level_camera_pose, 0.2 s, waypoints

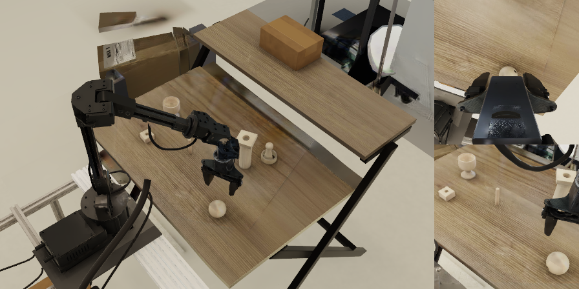R 8 903 704, -2 100 0, 89 1 -46, 51. Camera 993, 0 74 67, 100 0 0
R502726426498600500589501454051

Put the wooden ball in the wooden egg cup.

R500732422498600500587502451051
